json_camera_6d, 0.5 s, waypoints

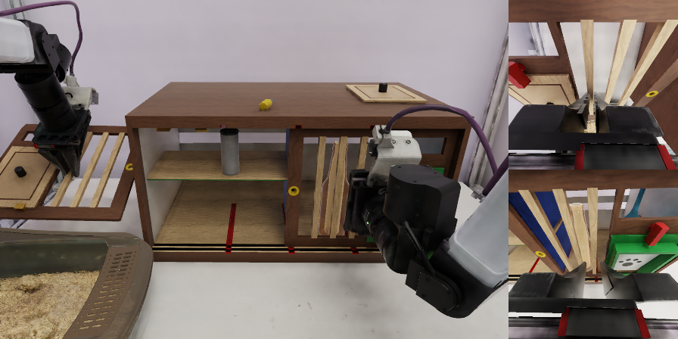R 183 54 595, 1 -40 92, 100 0 -1, 31. L -359 -3 682, -2 64 77, 100 2 1, 11. Camera 425, 0 -92 -40
{"right": {"position": [0.183, 0.054, 0.595], "rotation": [-0.003, -0.915, -0.403, 1.000, -0.001, -0.007], "gripper": 0.031}, "left": {"position": [-0.359, -0.003, 0.682], "rotation": [0.010, -0.767, 0.642, 1.000, 0.023, 0.012], "gripper": 0.011}}

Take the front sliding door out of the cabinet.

{"right": {"position": [0.183, 0.054, 0.595], "rotation": [-0.005, -0.916, -0.402, 1.000, -0.002, -0.007], "gripper": 0.030}, "left": {"position": [-0.353, 0.072, 0.731], "rotation": [-0.008, -0.588, 0.809, 1.000, -0.003, 0.008], "gripper": 0.000}}
